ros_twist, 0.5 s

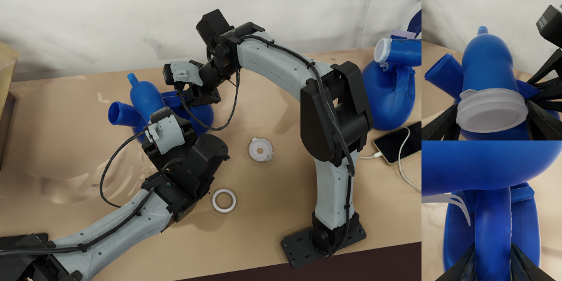R 415 -104 119, 7 68 -73, 100 -7 2, 31. L 342 -35 167, 96 7 -28, 12 -98 16, 62. Camera 3 1 803, 38 -17 -91, -36 -93 3

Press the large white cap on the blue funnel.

right_twist: {linear: {x: 0.005, y: 0.000, z: 0.001}, angular: {x: 0.00, y: -0.01, z: -0.01}}
right_gripper: {position: 0.000}
left_twist: {linear: {x: 0.007, y: 0.005, z: -0.001}, angular: {x: 0.02, y: -0.01, z: 0.02}}
left_gripper: {position: 0.084}
